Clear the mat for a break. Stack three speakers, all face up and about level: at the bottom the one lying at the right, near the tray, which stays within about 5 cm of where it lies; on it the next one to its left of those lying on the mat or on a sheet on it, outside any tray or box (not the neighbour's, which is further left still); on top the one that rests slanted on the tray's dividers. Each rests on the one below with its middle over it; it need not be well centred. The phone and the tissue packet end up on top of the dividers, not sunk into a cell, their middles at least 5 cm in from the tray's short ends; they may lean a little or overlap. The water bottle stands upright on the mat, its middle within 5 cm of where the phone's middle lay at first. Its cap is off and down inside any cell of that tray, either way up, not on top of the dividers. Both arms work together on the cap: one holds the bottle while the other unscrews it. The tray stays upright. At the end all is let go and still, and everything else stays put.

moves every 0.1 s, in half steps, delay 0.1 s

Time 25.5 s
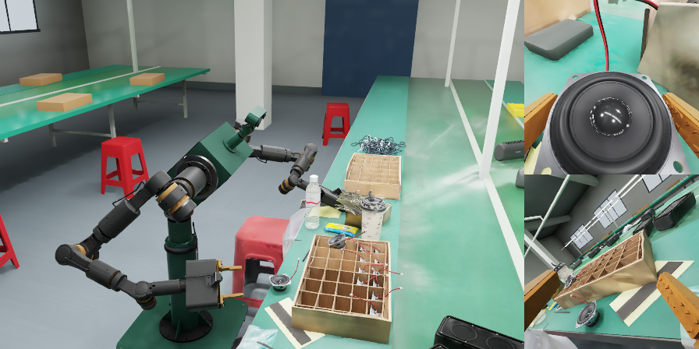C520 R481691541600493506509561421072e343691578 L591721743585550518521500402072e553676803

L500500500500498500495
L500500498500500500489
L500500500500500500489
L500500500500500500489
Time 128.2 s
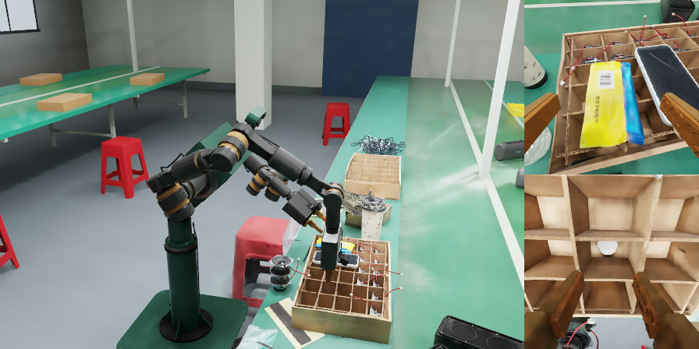C520 R547700559500600499475499403035e479590558 L552690625575557466458500409072e516678720

hold
hold
hold
hold
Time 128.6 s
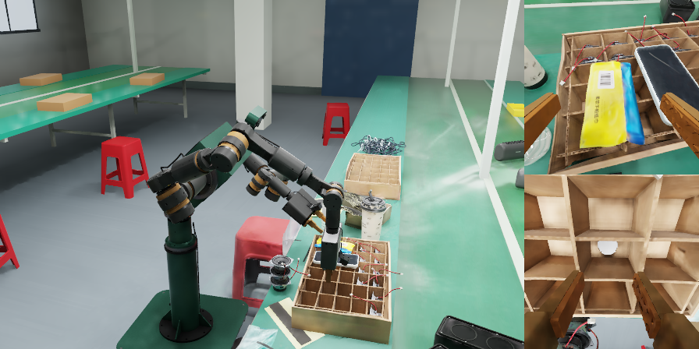C520 R547700559500600499475499403035e479590558 L552690625575557466458500409072e516678720

done
